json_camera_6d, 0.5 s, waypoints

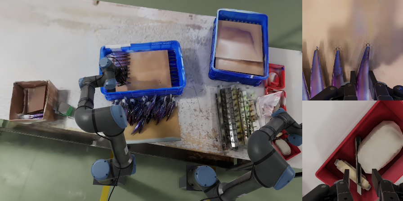R 907 244 1561, -1 38 93, -37 86 -35, 35. L -201 -137 1717, 29 32 90, 4 94 -34, 21. Camera 1629, 0 -38 -93
{"right": {"position": [0.907, 0.244, 1.561], "rotation": [0.931, 0.341, -0.133, -0.366, 0.861, -0.353], "gripper": 0.035}, "left": {"position": [-0.201, -0.137, 1.717], "rotation": [0.956, -0.139, -0.256, 0.044, 0.938, -0.344], "gripper": 0.021}}

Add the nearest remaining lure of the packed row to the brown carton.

{"right": {"position": [0.907, 0.244, 1.560], "rotation": [0.931, 0.341, -0.133, -0.366, 0.861, -0.353], "gripper": 0.035}, "left": {"position": [-0.192, -0.165, 1.648], "rotation": [0.998, -0.054, -0.045, 0.035, 0.939, -0.342], "gripper": 0.000}}
